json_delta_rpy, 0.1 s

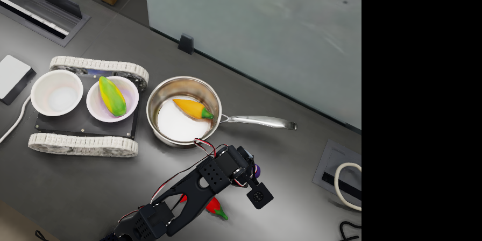R 276 -157 62, 20 -34 -92, 94 34 8, 34. Camera 99 -63 667, 32 15 -93, 50 -87 3

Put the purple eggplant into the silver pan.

{"arm": {"position": {"x": 0.5, "y": 0.3, "z": 0.6}, "grip": 0.00}}
